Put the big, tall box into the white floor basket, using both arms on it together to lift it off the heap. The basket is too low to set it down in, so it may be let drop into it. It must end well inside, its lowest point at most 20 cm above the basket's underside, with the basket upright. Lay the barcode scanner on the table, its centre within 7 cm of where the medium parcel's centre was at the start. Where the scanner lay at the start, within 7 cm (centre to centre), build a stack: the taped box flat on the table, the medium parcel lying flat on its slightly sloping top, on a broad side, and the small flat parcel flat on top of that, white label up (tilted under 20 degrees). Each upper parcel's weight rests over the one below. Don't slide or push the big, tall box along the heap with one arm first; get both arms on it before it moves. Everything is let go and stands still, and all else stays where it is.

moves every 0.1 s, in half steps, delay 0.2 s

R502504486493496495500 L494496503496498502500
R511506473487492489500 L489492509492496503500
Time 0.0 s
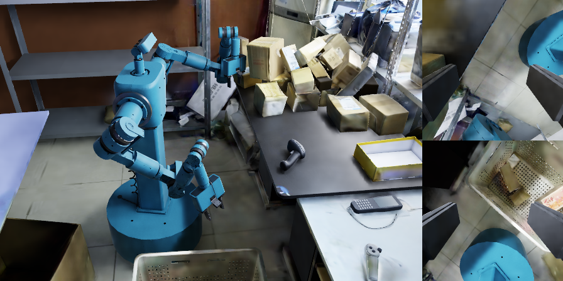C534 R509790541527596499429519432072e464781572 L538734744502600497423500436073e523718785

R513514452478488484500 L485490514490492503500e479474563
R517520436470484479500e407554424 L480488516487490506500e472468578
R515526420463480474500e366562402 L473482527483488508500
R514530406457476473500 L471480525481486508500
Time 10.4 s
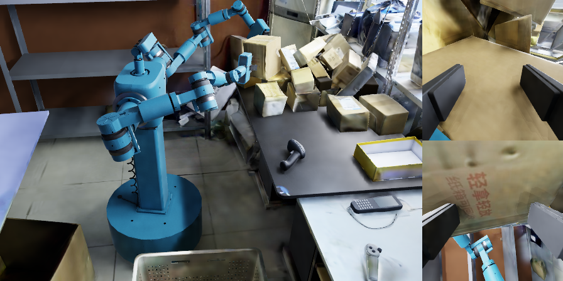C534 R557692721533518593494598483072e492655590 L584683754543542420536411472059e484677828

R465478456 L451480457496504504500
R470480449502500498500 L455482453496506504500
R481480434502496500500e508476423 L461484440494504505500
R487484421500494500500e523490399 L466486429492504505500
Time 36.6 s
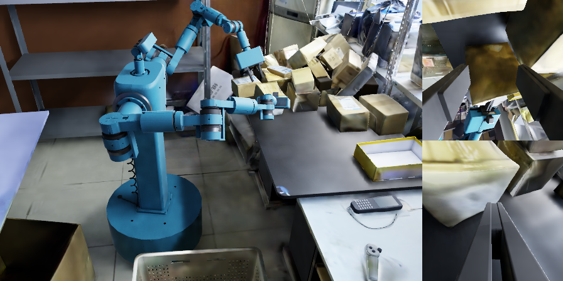C534 R588722659533556576594486470000e504667555 L569714716535580451593474525049e486642804

Le496486486
hold
hold
hold
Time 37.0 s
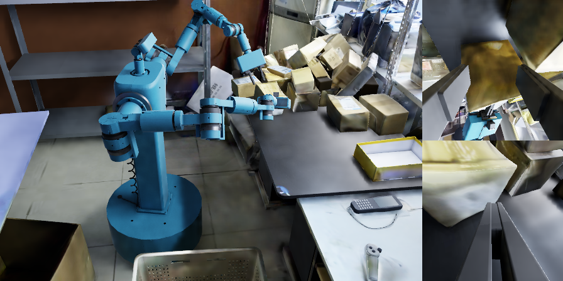C534 R589722659533555576594486469000e503666556 L571716714537580453593472525049e488639798

R495508513 L503516490
R493516525 L506530479
R490518533 L505538473500502502500
R490522535 L507540469
R490514533 L509528471500502500500
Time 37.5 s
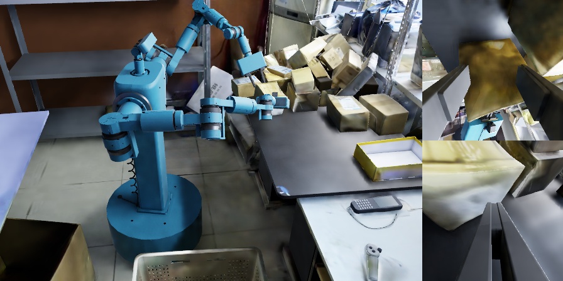C534 R588723662533555576594486469000e504667557 L571720710537580453593472524049e490639796

R491506529 L509514473
R494502521 L506506479
R496500515 L504502485e503488475
R497502506 L503500492e500490482
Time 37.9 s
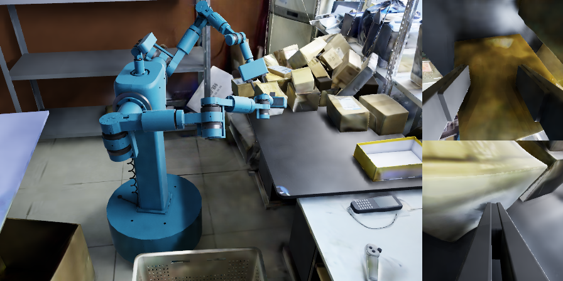C534 R587726668534555576594485469000e504669561 L573725705536581453593472523049e494639791

R496500502
R496500504
R494500505
R494500505
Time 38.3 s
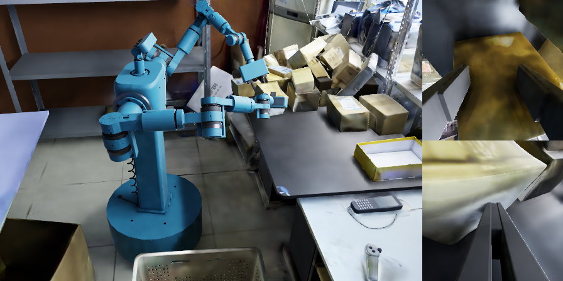C534 R588726668535556576593485468000e504669562 L574726704536581453593472522049e495638788

R496500504
R496500504
R496500504
R496492498 L499490492
R495482492500502500500 L501482488
R497474476 L503472473496502500500
R498468464 L504466459494502499500
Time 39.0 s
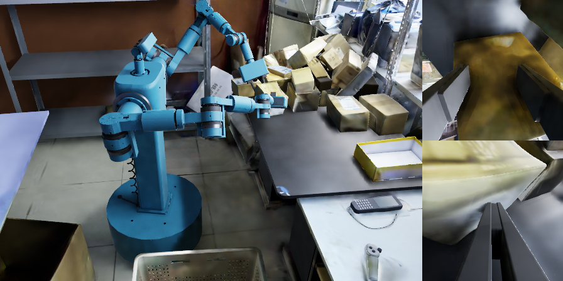C534 R587725667535556575593485468000e504668561 L573725704535581453594472522049e495638787

R501470454500502500500 L506470449494502499500
R502478447 L508476445494504499500
R505486433500504500500 L512486428494504499500
R507492419 L515492416492504499500e528504443
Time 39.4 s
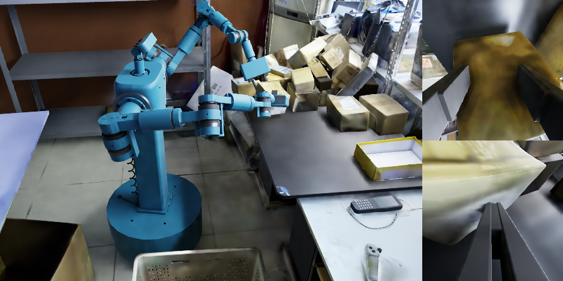C534 R588719659536556575593485466000e502663554 L574719695534579450594473521049e497638783

R510494404500504502500 L515496402490506499500
R511496396500506502500 L518496393490506499500
R510496394500506500500 L516498392490506499500
R510496392 L516498390490506499500
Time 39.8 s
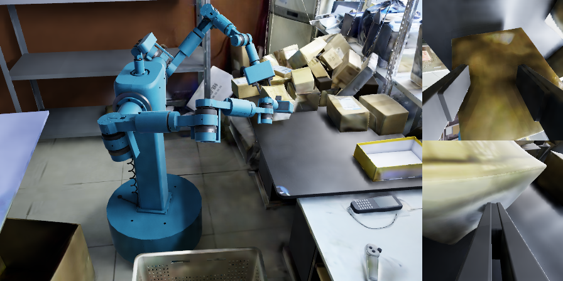C534 R590718639539556573592486463000e499660541 L578717676533576444594472518049e503640772

R506498391500504500500 L514500388490506499500
R504500391502506500500 L510500388490506499500
R502500393502506500500 L506502389490508499500
R500498393500506500500 L506502389490508499500e531552434
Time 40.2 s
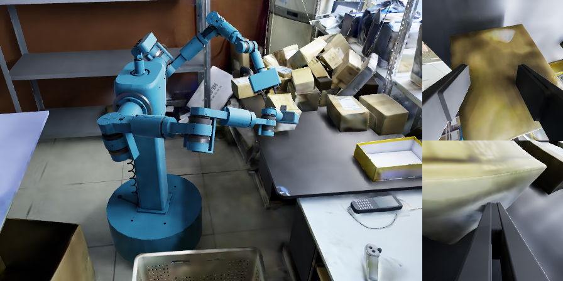C534 R592717615542556572590485459000e494660525 L582717652531571437595472515049e511647757

R496502392500506500500 L502504389490506499500
R492502392 L498506390488506501500
R493502402500504500500 L497504398490506501500
R494502412500506500500 L498504406492504501500
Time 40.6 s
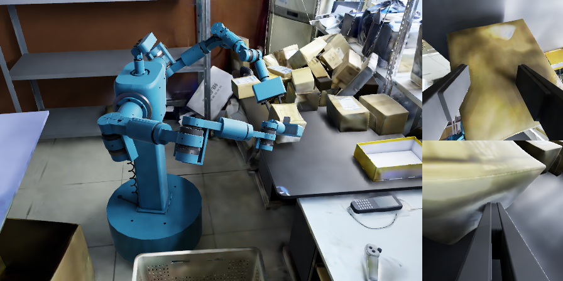C534 R592718591545556570588485455000e488660511 L583717629529566430595471512049e516657741

R494506428 L498506424494504501500
R496510444500502500500 L497510438494504501500
R497516458 L499516452494502501500
R498520468 L498520462
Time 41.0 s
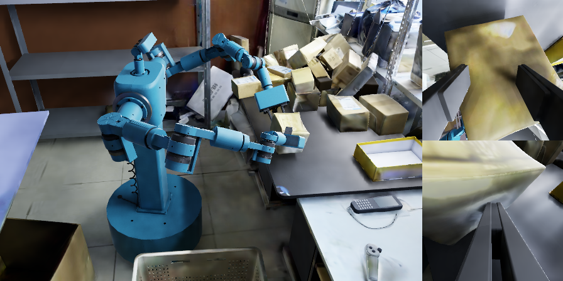C534 R591718573547556568587485453000e483662502 L583719611526562426595471509049e518666727

R499524472500502502500 L500522468496502500500e505542475
R499526474e497508490 L501526470e508546479
R498522480 L499526474
R498520484 L500518478496500502500
